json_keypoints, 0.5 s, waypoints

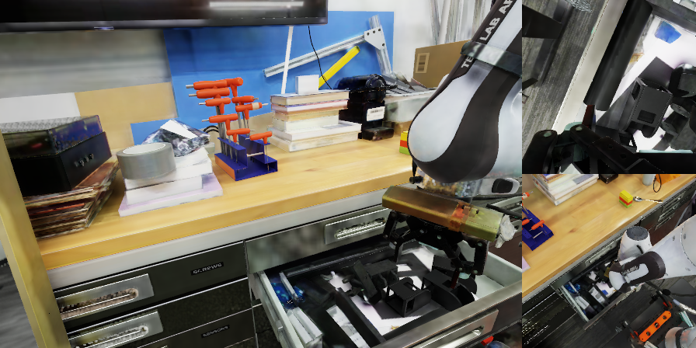R 380 23 223, -1 9 -100, 89 45 3, 88. Camera 98 383 576, 91 -23 -34, -27 -96 -8
{"arm": {"points": [381.9, 11.9, 342.5, 332.4, -1.4, 221.3, 428.5, 47.2, 224.7]}}

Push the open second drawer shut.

{"arm": {"points": [323.5, 27.6, 349.1, 278.5, 16.1, 225.9, 345.5, 99.6, 241.1]}}
